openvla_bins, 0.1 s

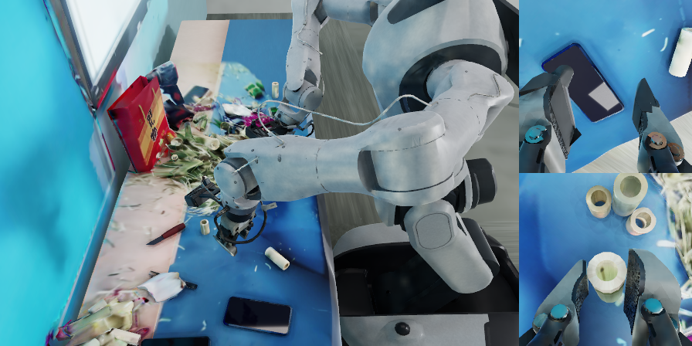R 2 -26 1301, -50 83 26, -61 -54 58, 26. L -57 155 984, -12 66 74, 66 -51 56, 40. Camera 942, -1 -74 -67

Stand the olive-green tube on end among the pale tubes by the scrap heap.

126 129 126 122 130 142 34 128 128 128 128 128 128 87
